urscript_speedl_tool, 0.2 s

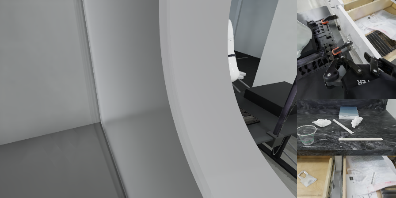R 229 744 1210, -5 79 -61, -100 0 8, 70. Camera 685, 0 49 87, 100 0 0

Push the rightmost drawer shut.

speedl(in_tool([0.019, 0.044, 0.013, -0.02, 0.00, 0.03]), a=5)
rq_move(50)
